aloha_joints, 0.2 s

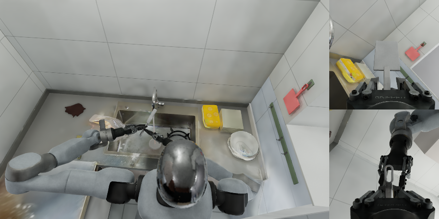R joints -46 57 -32 120 -86 0 7, 341 178 515, 33 91 26, -55 -4 84, 14. L joints 51 19 23 -118 -118 1 57, 360 181 531, 39 -92 -5, -62 -30 73, 37. Camera -149 42 1443, 57 3 -82, 8 -100 2
[0.889, 0.326, 0.400, -2.060, -2.055, 0.017, 0.987, 0.36, -0.807, 0.997, -0.554, 2.100, -1.508, -0.001, 0.124, 0.14]

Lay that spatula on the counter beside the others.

[0.891, 0.309, 0.389, -2.061, -2.052, 0.022, 0.967, 0.36, -0.807, 0.997, -0.554, 2.100, -1.508, -0.001, 0.124, 0.00]
